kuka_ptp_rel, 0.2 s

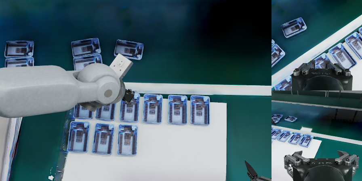R joints -121 72 70 134 19 -32 -38, 295 -339 180, 77 23 -60, 28 -96 -1, 102. L joints -21 -58 89 -97 -123 31 -36, 499 32 84, 30 -20 -93, -58 -82 -1, 25. Camera 154 -5 1020, 35 1 -94, 3 -100 0

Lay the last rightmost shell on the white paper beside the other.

L: PTP_REL {A1 -2.14, A2 -1.31, A3 2.91, A4 5.58, A5 6.11, A6 3.19, A7 10.83}
L: GRIP(25.4)
